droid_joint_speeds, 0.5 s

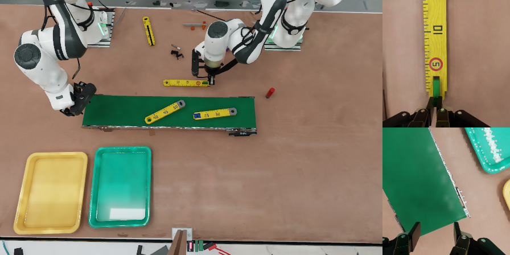R joints -50 1 62 -135 -3 136 -50, 490 -420 163, 0 1 -100, 90 -43 -1, 53. L joints -47 17 -7 -137 7 154 31, 286 118 34, 0 0 -100, -100 1 0, 10. Camera 865 19 1036, -32 1 -95, -1 100 1

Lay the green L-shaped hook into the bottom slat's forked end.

[0.00, 0.00, 0.00, 0.00, 0.00, 0.00, 0.00, 0.41, 0.00, 0.00, 0.00, 0.00, 0.00, 0.00, 0.00, 1.00]
